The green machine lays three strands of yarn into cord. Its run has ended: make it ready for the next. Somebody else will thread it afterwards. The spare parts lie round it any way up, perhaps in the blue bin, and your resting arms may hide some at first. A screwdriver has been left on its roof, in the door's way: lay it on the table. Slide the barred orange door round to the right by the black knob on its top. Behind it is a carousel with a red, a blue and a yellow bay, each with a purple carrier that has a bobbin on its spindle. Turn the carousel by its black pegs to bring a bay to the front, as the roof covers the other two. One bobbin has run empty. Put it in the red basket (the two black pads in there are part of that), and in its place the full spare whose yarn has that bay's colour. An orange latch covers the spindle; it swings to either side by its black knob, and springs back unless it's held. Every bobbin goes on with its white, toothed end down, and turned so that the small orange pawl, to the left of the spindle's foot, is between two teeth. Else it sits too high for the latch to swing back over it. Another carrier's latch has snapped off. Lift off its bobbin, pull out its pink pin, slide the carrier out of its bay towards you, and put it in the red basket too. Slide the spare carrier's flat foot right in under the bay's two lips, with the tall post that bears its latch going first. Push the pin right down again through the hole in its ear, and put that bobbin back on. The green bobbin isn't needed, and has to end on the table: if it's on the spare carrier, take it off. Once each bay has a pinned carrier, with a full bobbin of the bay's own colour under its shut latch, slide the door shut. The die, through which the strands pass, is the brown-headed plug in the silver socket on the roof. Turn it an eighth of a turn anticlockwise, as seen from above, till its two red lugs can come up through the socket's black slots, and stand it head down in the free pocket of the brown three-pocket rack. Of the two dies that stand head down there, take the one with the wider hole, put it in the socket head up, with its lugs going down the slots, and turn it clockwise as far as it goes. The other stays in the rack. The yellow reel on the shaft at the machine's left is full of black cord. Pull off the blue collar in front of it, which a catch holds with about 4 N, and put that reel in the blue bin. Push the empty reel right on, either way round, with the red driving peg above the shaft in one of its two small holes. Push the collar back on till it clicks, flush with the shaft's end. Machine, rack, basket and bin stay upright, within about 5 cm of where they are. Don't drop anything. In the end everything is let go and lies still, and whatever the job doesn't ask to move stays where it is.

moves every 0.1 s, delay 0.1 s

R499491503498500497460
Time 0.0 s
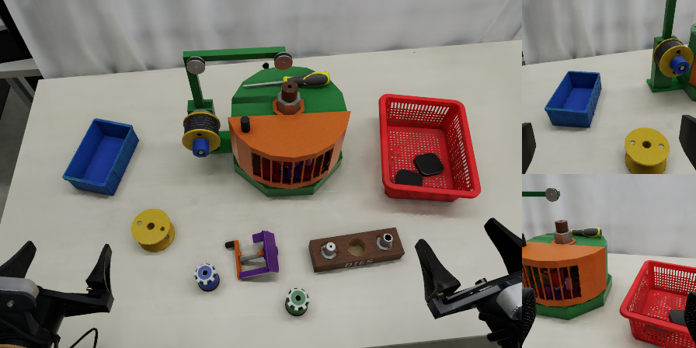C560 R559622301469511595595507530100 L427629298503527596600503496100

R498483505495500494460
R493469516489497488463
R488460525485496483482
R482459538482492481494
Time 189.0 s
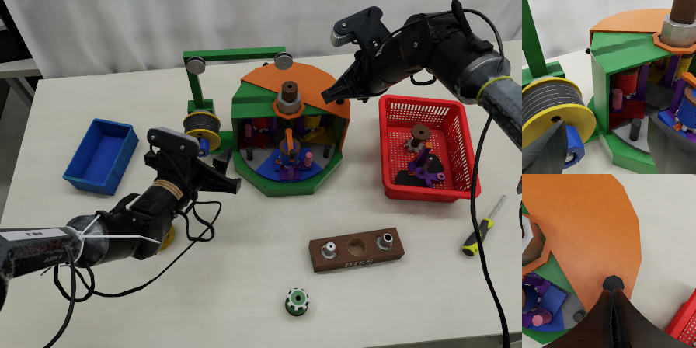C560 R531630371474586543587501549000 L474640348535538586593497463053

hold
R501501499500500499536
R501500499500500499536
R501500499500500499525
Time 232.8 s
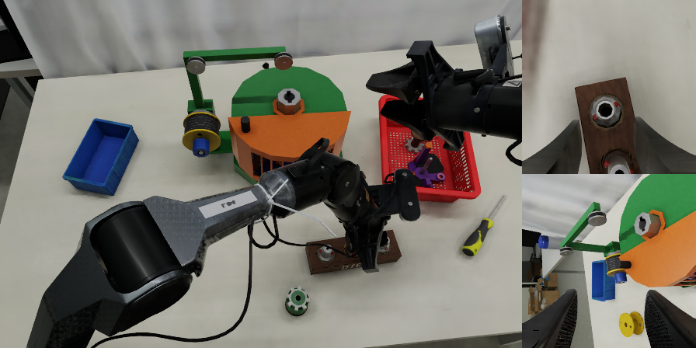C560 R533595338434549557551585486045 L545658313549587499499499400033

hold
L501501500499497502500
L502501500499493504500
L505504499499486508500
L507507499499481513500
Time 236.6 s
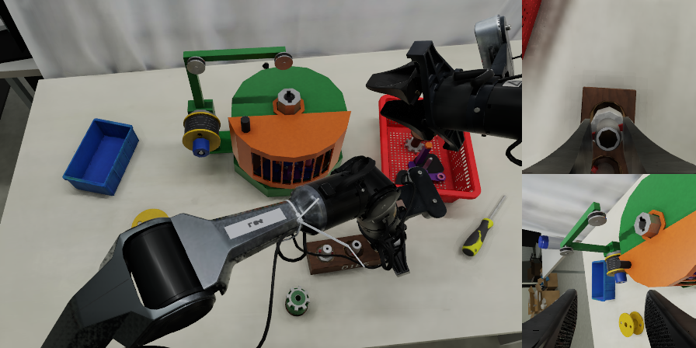C560 R533595338434549557551585486045 L547655313538592513524504403017

L468467497531522494490
L463469495537528493490
L461468495540531492490
R495505495495499501500 L459465494542533491490
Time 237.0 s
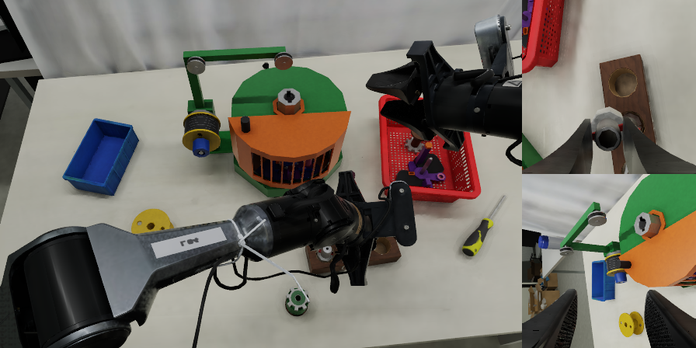C560 R533595338434549557551585486045 L535648311546584530501533406017

R490509490491499502500 L458463493542533489490
R478521476480498505500 L456461493543532488490
R469531463470498506500 L454461493543530487490
R466542448460500505500 L452461491543527486490
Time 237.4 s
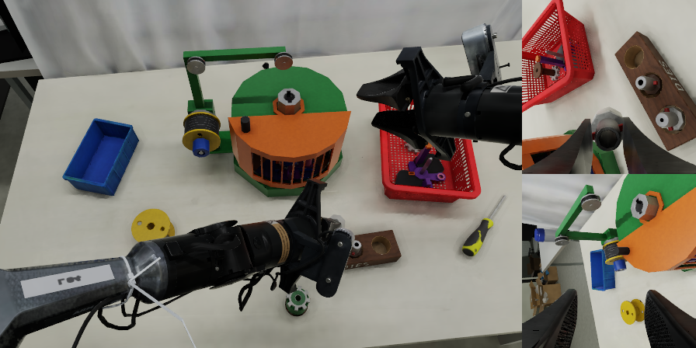C560 R527599332431555547548584474045 L518637308570558542472575441017

R468550439454502502500 L451461489543525485490
R474549444459504498500 L463467488535519488490
R479544452465505496500 L474473487526514490490
R483535472479504497500 L487482491515507494490
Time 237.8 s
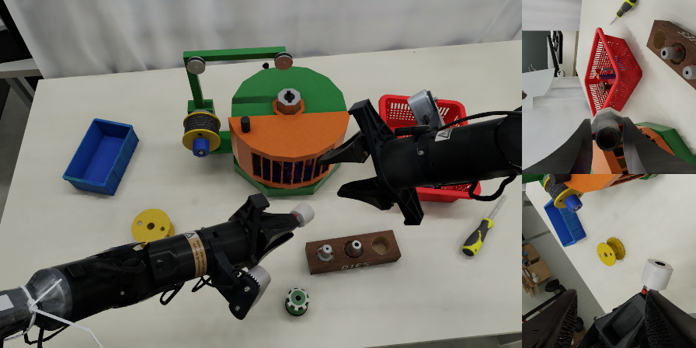C560 R518612315431569522548566443045 L505628305584535541472594478017

R486528488488503498500 L493489496507503496490
R492517497495502499500 L497493499503501497490
R497509502498503499500 L498495501
R500505501 L498495500
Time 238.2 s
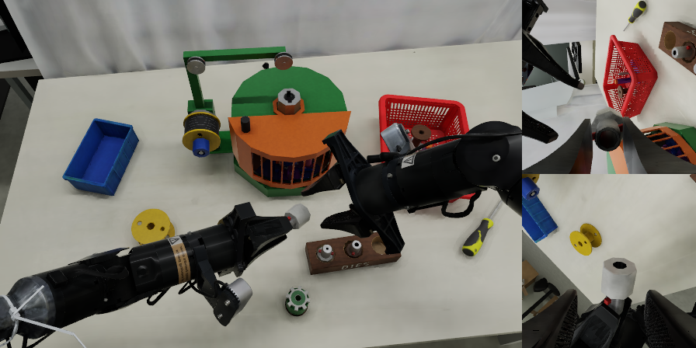C560 R513620310434574513549556433045 L503625303587528539475596488017

R501504501 L499496500
R501504501 L499497500
R501504501 L499497500
R501504500 L499498501
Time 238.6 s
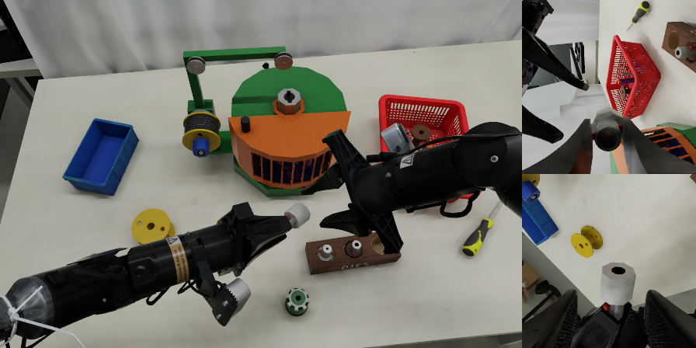C560 R513620310434574514548556432045 L503625303588527540476596488017

R501503500
hold
hold
hold
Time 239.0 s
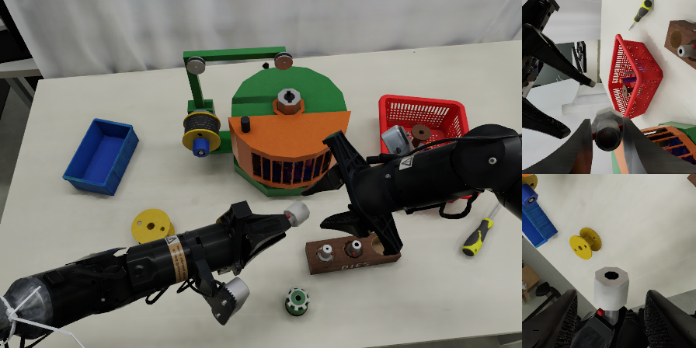C560 R513621310434574514548555432045 L503624303588526540476596489017

R496505501500499501500
R492509502500497501500
R487514502500497501500
R482515503
R483514503
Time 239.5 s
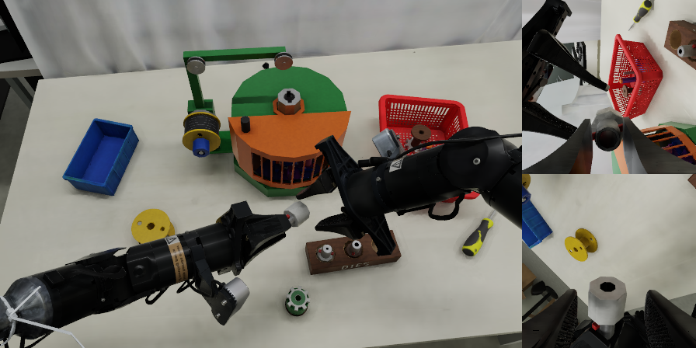C560 R511625311435575512550555433045 L503624303588526540476596489017

R485511503
R490506502
R494501501
R497498500
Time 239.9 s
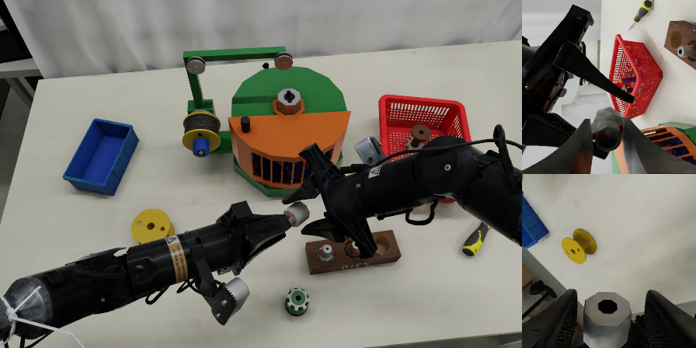C560 R507629311434575512550555433045 L503624303588526540476596489017

R498498500
R498498499
R498498499
R498498500
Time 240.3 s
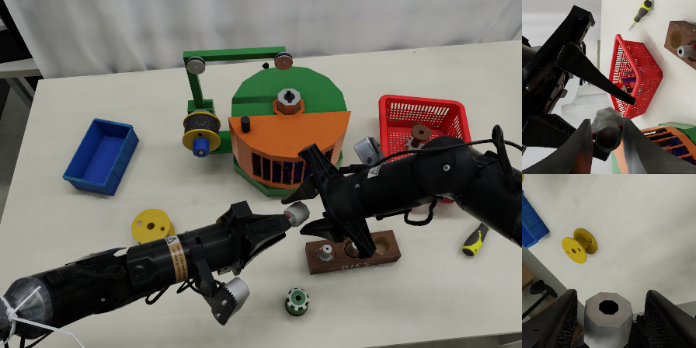C560 R507629311434574512550555433045 L503624303588526540476596489017

R499498500
hold
hold
R500499500500499500476
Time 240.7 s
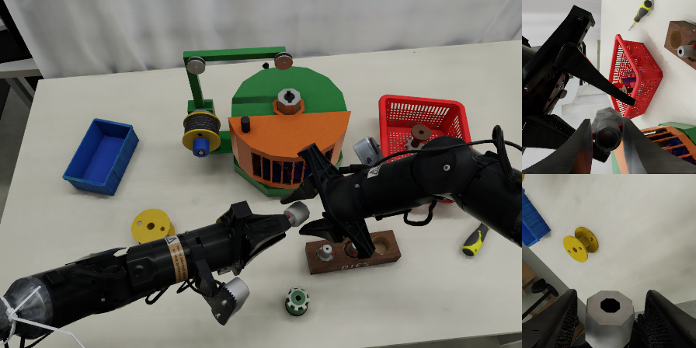C560 R507629311434574512549555433045 L503624303588526540476596489017

R500499500500499500476
R500499500500500500488
R500500500500500500493
R500500500500500500493
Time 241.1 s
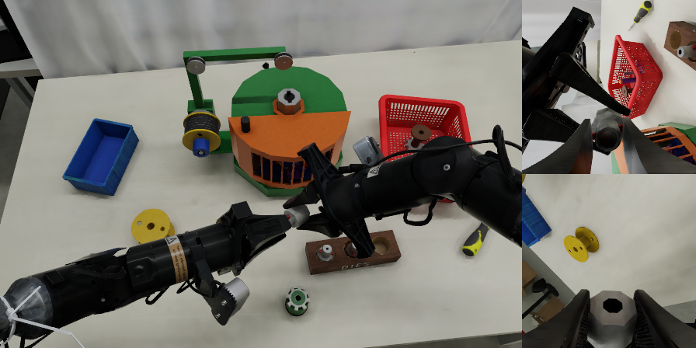C560 R506629311433574512549556433028 L503624303588526540476596489017

R500500500500500500493
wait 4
L500500500500500501518
L500500500500500500518
L500500500500500500512
hold
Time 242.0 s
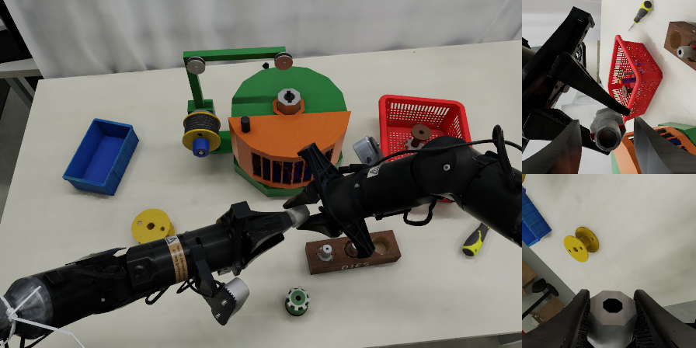C560 R506629311433574512549556433028 L503624303588526540476596488033

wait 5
L492498496
L484497493
R501501504504499497490 L473496495492496497500
R503502508509498495490 L465496498484493494500
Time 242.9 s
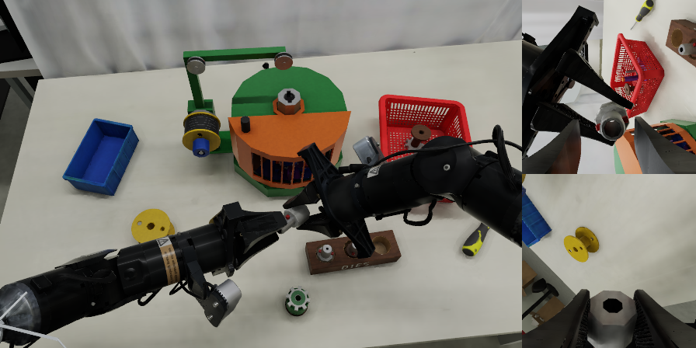C560 R506629311433574512549556433028 L500623302588525540477597488034

R505502520521496490490 L468498510473487487500
R507500530532494486490 L475500519466483481500
R508495539540492484490 L479500526462481476500
R508490543544490483490 L479500530461480474500
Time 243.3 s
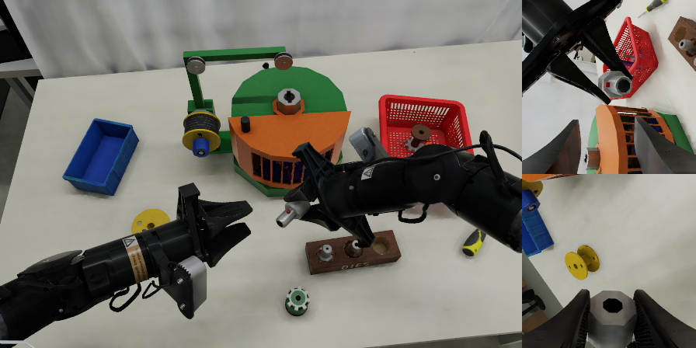C560 R507630317440576525558563449028 L489621306585524548496592460034

R507488544546488482490 L477501533461479471500
R507486545547487482490 L476501534461478470500
R506485547547486482490 L473501534463478468500
R504486547546486481490 L471501534464478466500
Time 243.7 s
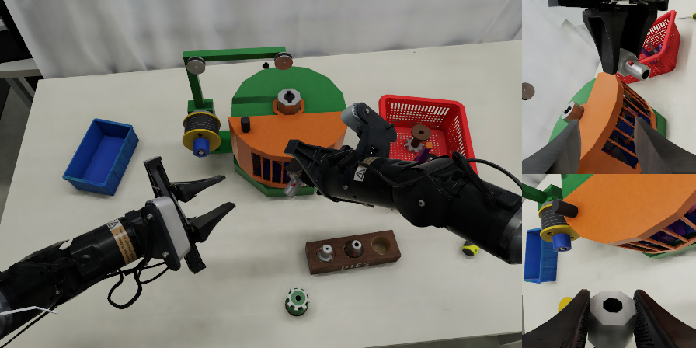C560 R509627331448566554575566491028 L481621317578520559536563431034

R503486547544485482490 L469501533467479466500
R504485546543484483490 L468501531469480466500
R501486537535485487490 L474501523476484472500
R499488528528486490490 L480502516483489479500
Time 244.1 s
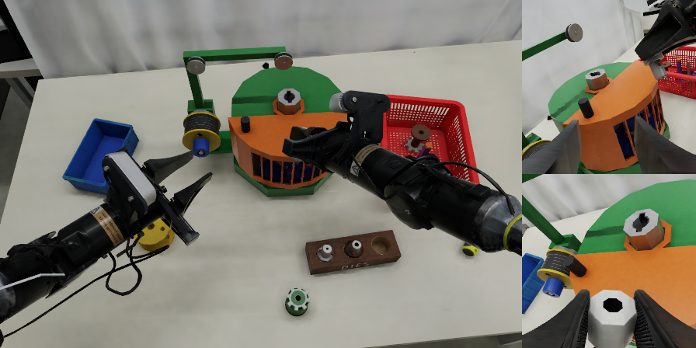C560 R510625346448546572584545531028 L471621327568516571569519430034

R499488528526486492490 L489502509490494488500
R499487532528484491490 L495503504495497494500
R497484539533479491490 L498502501497498497500
R495482544537475492490 L499502501
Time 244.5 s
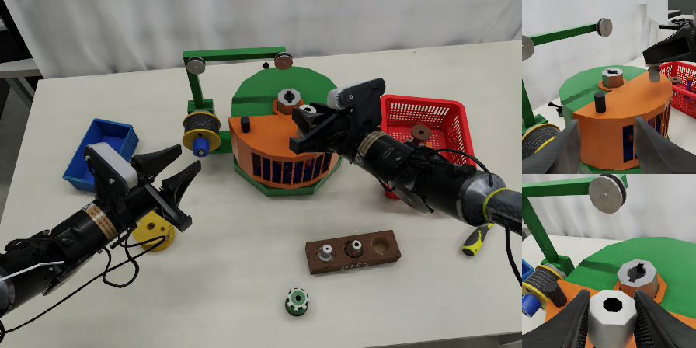C560 R511624357441531574581524554028 L468620330565514575575502434034

R490485538530477495490 L499503501
R485490529522481497490 L499503501
R482493519513488499490 L499503500
R483495513508493501490 L500502500
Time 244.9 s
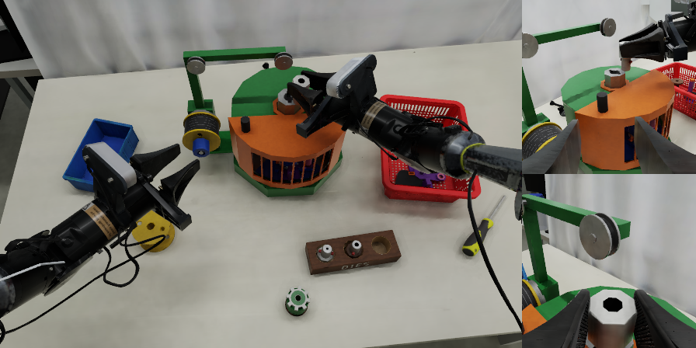C560 R508622370426514566567501574028 L467621330564514575576500435034

R489495507505496501490
R493494502503497501490
R495492499503498501490
R496493498502498501490
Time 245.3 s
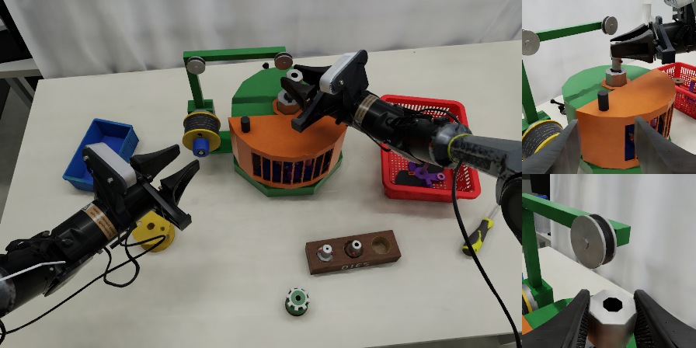C560 R506623373425512565565498576028 L467621330564514576576500436034

R496493498502498501490
R496493498502498501490
R496494498
R498495498
R499497499
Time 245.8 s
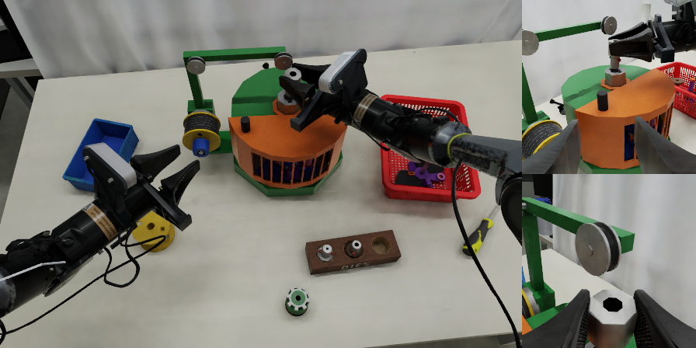C560 R505622373424511564564497577028 L467621330564514575576500435034

R500498499
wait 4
R501500499
hold
R501501499
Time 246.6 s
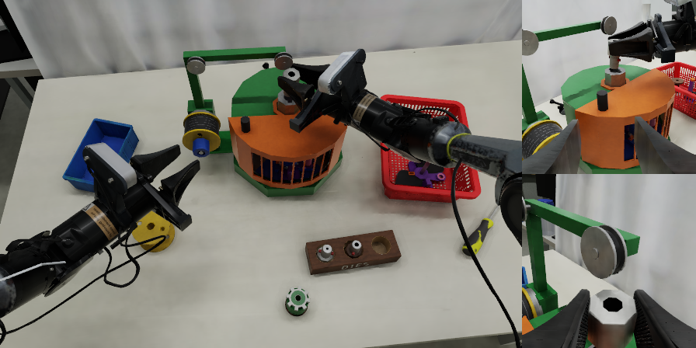C560 R505622373423510563563497578028 L467621330564514575576500435034

R501501499
R501501499
R502502499
R502501499
R501503499
R501504500498500500490
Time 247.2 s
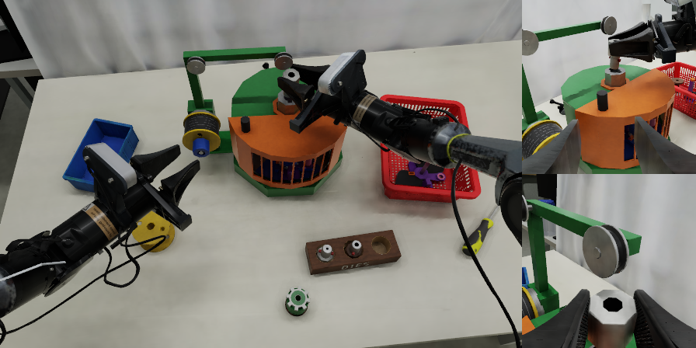C560 R505622372423510563563497578028 L467621330564514575576500435034

R501506501
R501508501
R501509502498501499490
R501511502
R501511502
R501510502
R501510502
R501510502
R501509502
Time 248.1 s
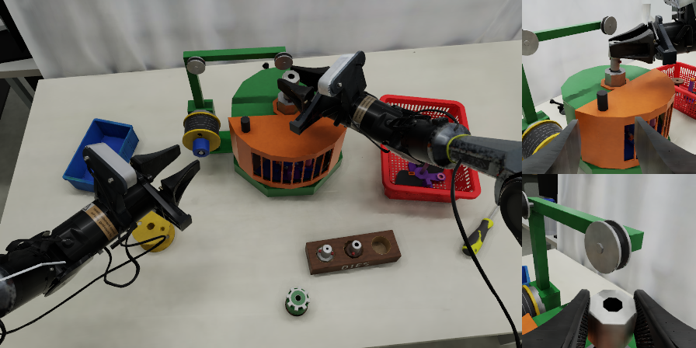C560 R505623372423511563563498578028 L467621330564514575576500435034

R501506501
R501504501
R500503500
R500502500
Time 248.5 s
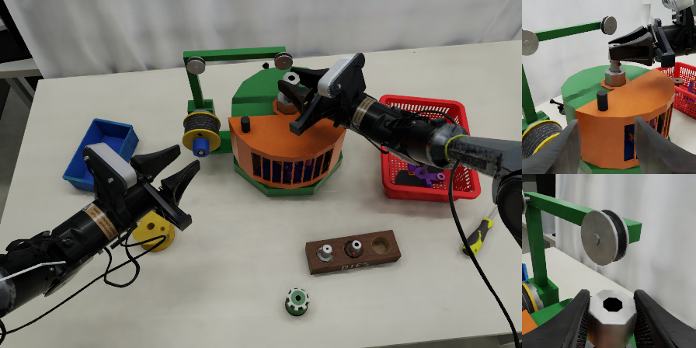C560 R505624372423511563563498577028 L467621330564514575576500435034

R500502500
hold
hold
hold
hold
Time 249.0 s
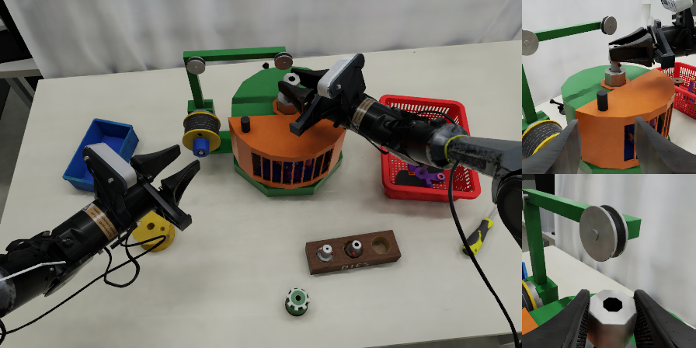C560 R505625373423512563563498577028 L467621330564514575576500435034

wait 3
R500501500499499500490
R500503500
R499505500
R499508501498500500490
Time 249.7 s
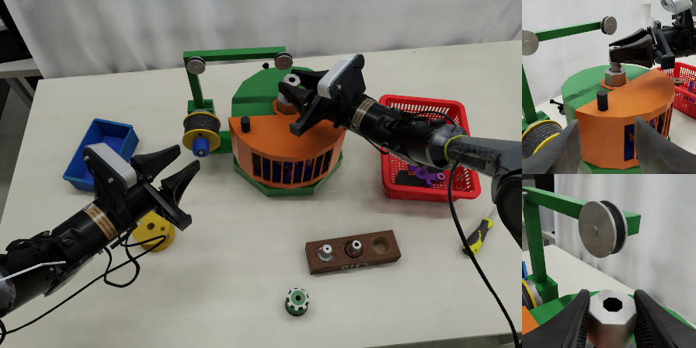C560 R505625373423512563564499577028 L467621330564514575576500435034

R499510501
R499510500498499499490
R499509500
R499508500
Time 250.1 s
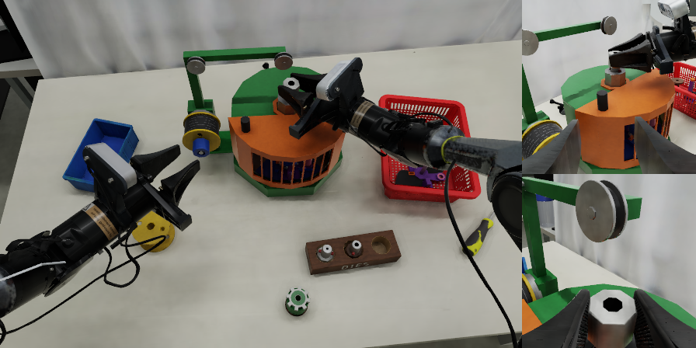C560 R505628373424514563564500577028 L467621330564514575576500435034

R499507500
R499507500
R499507500
R499507500
R499507500
R499507500
R499506500
R499506500
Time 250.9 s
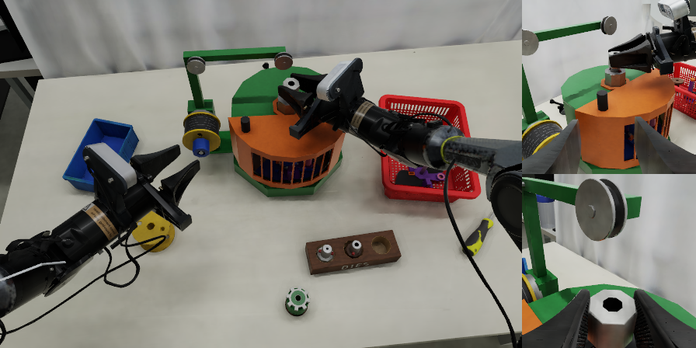C560 R505628373423513563563500577028 L467621330564514575576500435034

R500506500
R500505501
R501505501
R501505501
R501504500498501499504
R500504500498500499490
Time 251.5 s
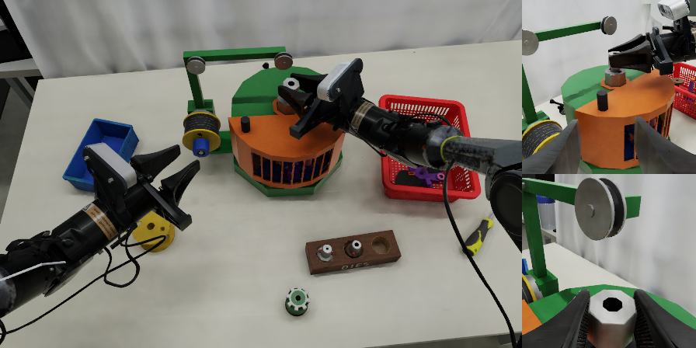C560 R505628373423513563563500578028 L467621330564514575576500435034

R501504501498501499493
R501504501499501499493
R501504501499501499493
R500503500
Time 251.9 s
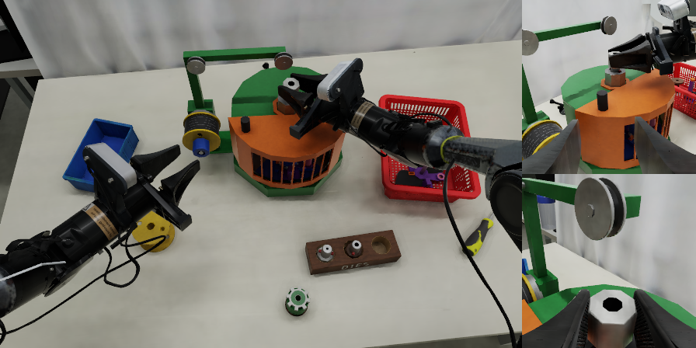C560 R505628373423513562563501578028 L467621330564514575576500435034

R500503500
R500502500
R500502500
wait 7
R500500499500500500514
R500499499500500500511
R501495500501499501506
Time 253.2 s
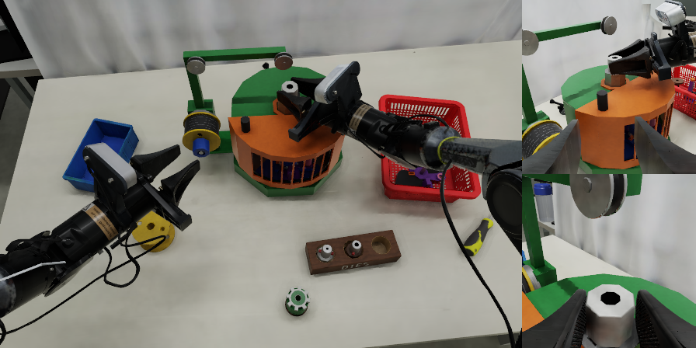C560 R505631373424517563564501577036 L467621330564514575576500435034

R500489499503499502500
R499489499503499501500
R499490499503499501500
R499490499502499500500
R498490500501499499500
R499490500
R499491501
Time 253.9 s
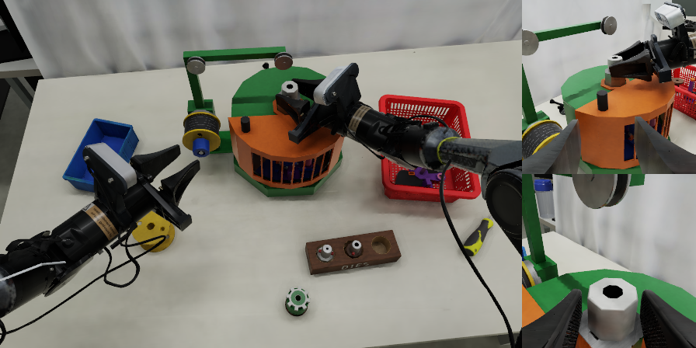C560 R505632373424518562563501578039 L467621330564514575576500435034

R500491502
R500491503
R500491503
R500492502
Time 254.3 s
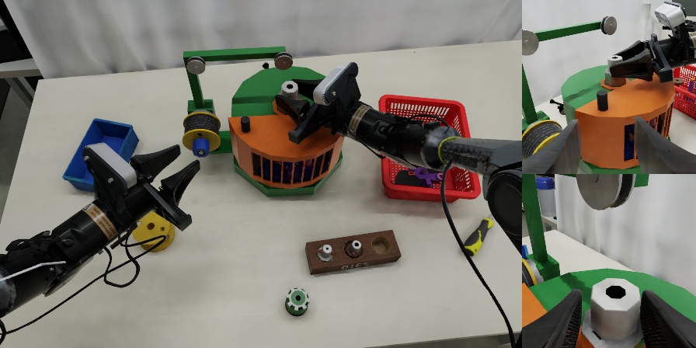C560 R505631373424518562563501578039 L467621330564514575576500435034

R500494501
R500497501
hold
hold
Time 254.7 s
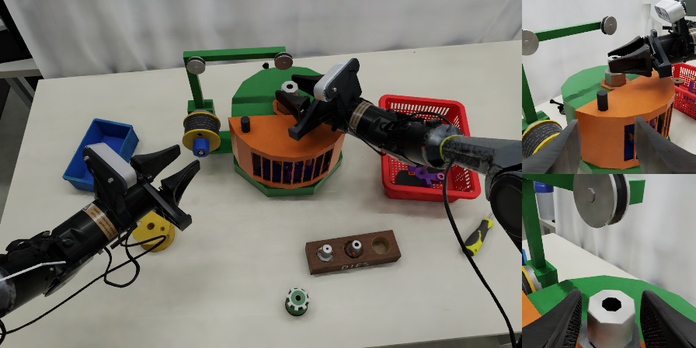C560 R505630373424518562563500577039 L467621330564514575576500435034

hold
hold
R500501500500500500482
R500501500500500500482
R500501500500500500491
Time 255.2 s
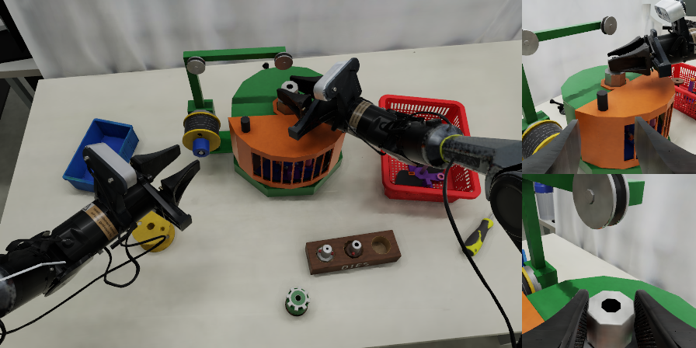C560 R505630373424518562563500577029 L467621330564514575576500435034

R500501500500500500493
R500501500500500500493
R500501500500500500493
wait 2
R500500500500503500490
R500500500500507501490
R502500502500515501490
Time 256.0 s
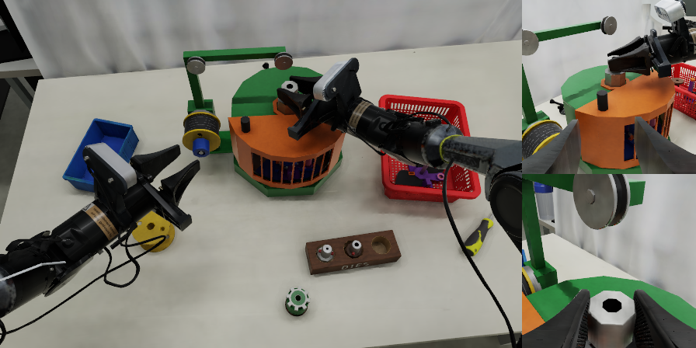C560 R505630373424518563564500577028 L467621330564514575576500435034

R503500502500521501490
R503500502500525501490
R504499502500527501490
R504499502500527501490
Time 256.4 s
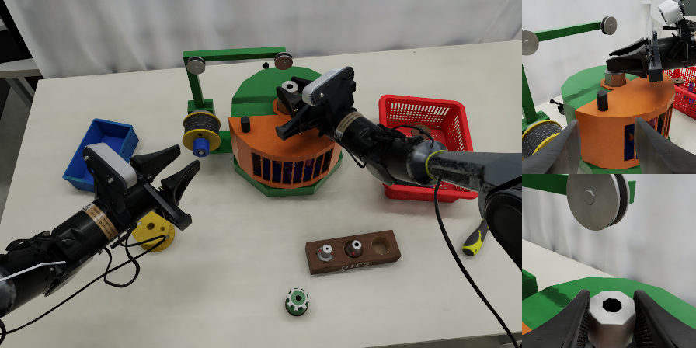C560 R505630373440517578580500561028 L467621330564514575576500435034

R504499502500526501490
R504499502500527501504
R505499502500528501500
R505500502500529500490
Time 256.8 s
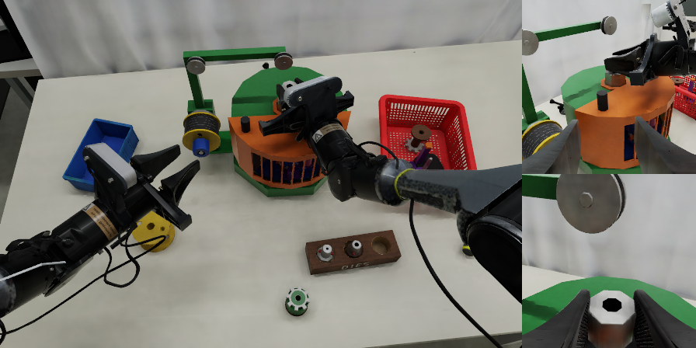C560 R506630374466518592594501534028 L467621330564514575576500435034

R505500501500530500490
R504500501500525500490
R504500501500520500490
R502499501501511500490
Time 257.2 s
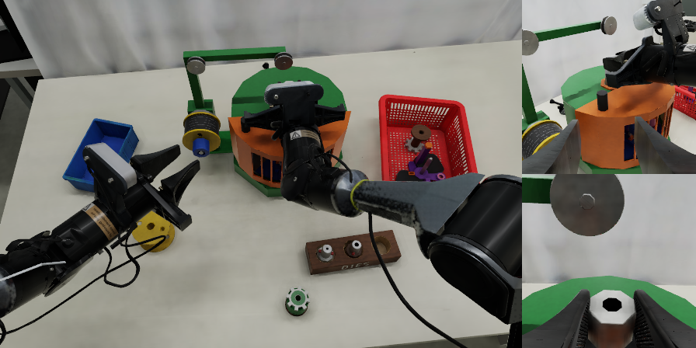C560 R506630374495518598600500505028 L467621330564514575576500435034

R502499501501506500490
R502499501502504500490
R501499501502503500490
hold
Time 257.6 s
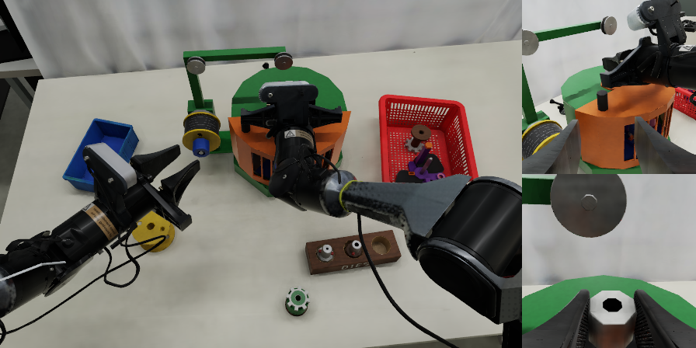C560 R506630374500518598600500500028 L467621330564514575576500435034

hold
hold
hold
hold
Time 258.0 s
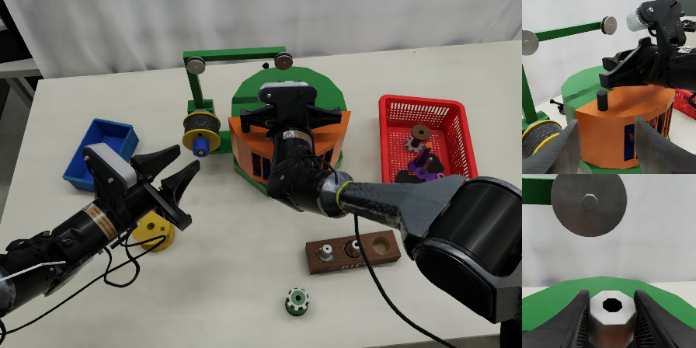C560 R507630374502517598600500498028 L467621330564514575576500435034

hold
hold
hold
hold
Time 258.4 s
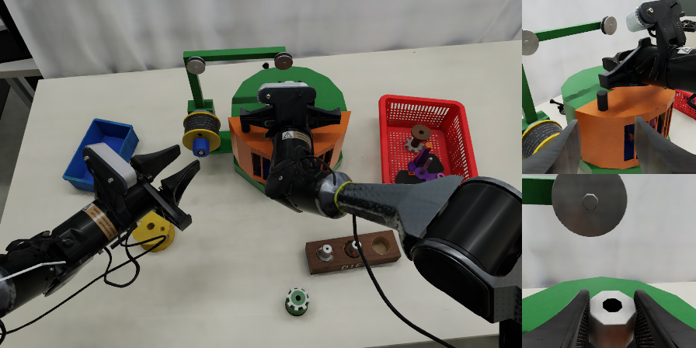C560 R507630374502517599600500498028 L467621330564514575576500435034

hold
R500499500500499500518 L495499501501496503500
R500500500500499500518 L491498501501491506500
R500501499499499500511 L485497501500486509500
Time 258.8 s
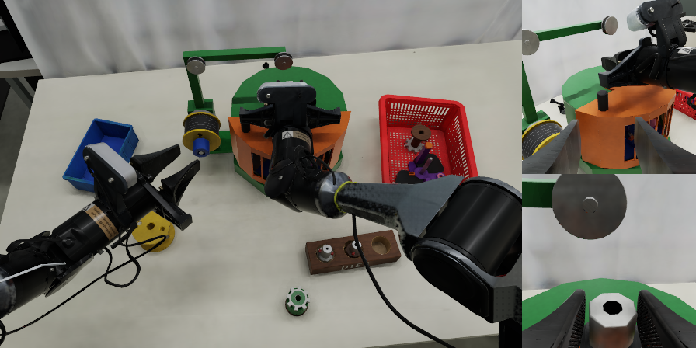C560 R506629374503516599600501497039 L467621330563515577577500437034

R500502499 L480497500499483510500
R499501492 L475497499494481508500
R499500485 L471497498489479506500
R498489469499498502500 L467497497481479501500
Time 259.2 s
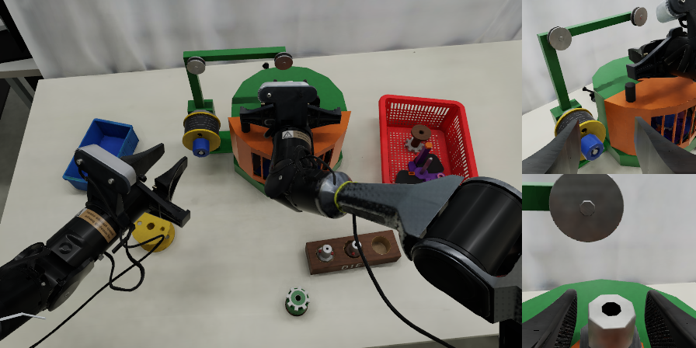C560 R507629374502516599600501497045 L461620330546523586587507452034

R498478457499498505500 L466494497475480496500
R495470455498496511500 L474494495476485492500
R493469459497495516500 L482495494480490492500
R477487466494492524500 L489496496489494494500
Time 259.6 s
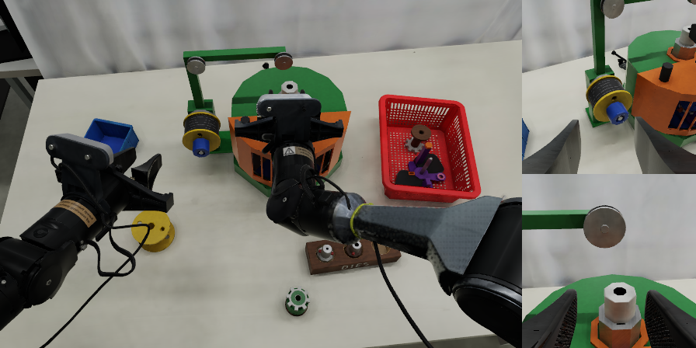C560 R504619360496516599599510503045 L451618328528545585596492472034

R463507471490489530500 L494496498495498497500
R448528472486487535500 L497495499
R440539472483486537500 L498494500
R440548478483487532500 L498494501
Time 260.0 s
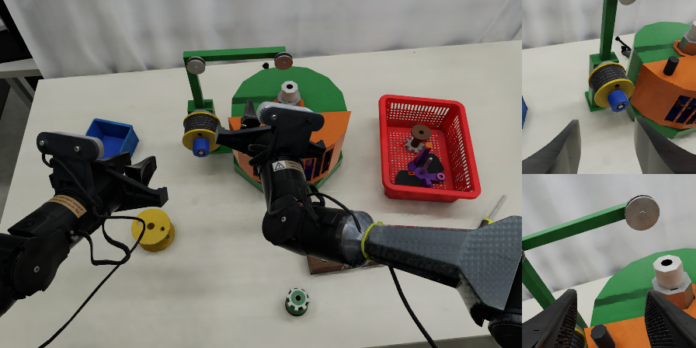C560 R493621352481522596590542509045 L450619328528549583596487475034

R442554484484489527500 L498494501
R450554493487492519500 L498495501
R457553499489494514500 L499497500
R470542501493495509500
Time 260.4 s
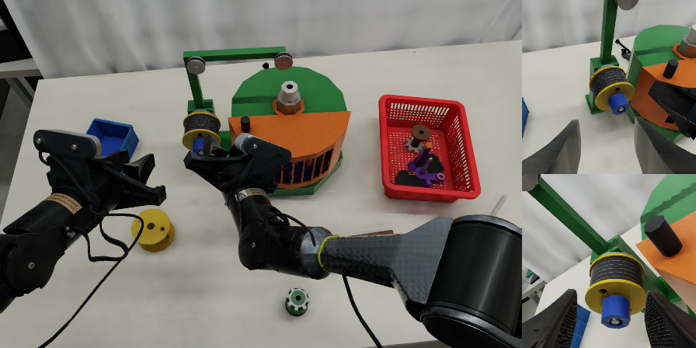C560 R475637347464529589573568508045 L450618328528548583596488475034

R479532500495496505500
R488518499497497502500
R494509499
R497505498
